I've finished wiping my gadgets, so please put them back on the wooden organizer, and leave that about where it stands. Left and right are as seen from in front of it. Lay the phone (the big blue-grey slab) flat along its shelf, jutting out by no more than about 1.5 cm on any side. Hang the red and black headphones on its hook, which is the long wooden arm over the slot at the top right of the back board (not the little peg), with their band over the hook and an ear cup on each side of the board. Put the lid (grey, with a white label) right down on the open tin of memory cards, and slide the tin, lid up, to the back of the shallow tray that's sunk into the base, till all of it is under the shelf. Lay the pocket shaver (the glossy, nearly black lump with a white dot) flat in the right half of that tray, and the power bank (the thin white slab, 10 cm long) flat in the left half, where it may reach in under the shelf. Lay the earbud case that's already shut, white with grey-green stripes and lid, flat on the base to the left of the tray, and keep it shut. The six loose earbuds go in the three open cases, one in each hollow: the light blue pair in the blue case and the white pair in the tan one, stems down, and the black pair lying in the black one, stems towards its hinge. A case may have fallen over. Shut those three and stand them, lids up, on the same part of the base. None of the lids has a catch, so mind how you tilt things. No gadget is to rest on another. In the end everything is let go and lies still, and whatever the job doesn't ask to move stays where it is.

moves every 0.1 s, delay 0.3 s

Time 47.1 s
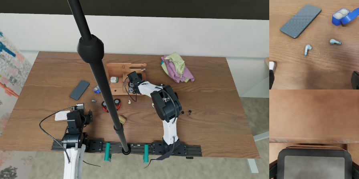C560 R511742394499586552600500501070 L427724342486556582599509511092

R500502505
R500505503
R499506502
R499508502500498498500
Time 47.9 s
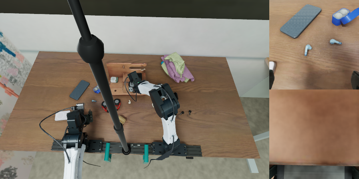C560 R511745397499584554600500502070 L427724342486556582599509511092

hold
hold
hold
hold
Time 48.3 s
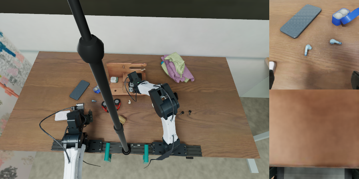C560 R511746397500584554600499502070 L427724342486556582599509511092

R500500499500500500514
R500500500500500500507
hold
hold
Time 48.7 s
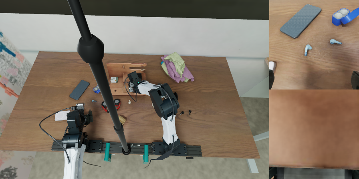C560 R511746398500584554600499503072 L427724342486556582599509511092

hold
R500501498
hold
R496495484498499500500
